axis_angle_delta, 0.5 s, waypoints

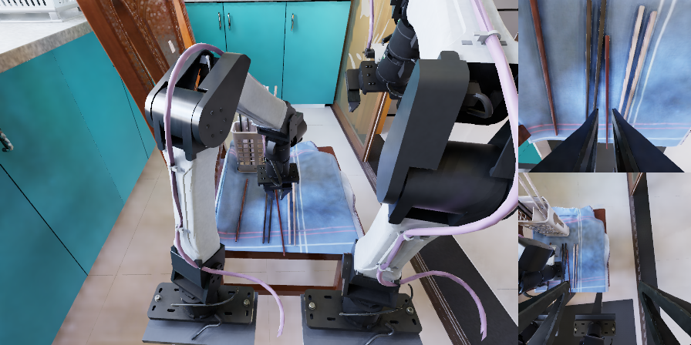R 279 -191 323, 49 0 -87, 1 -100 1, 90. L 287 8 62, 10 1 -100, 10 -99 0, 17. Camera -240 1 556, 78 8 -62, 7 -100 -4

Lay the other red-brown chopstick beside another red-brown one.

right position: 0.0 0.0 0.0
left position: -0.2 -0.3 -4.6; rotation: -0.18 -0.03 -0.98 0.1; gripper: 1.7
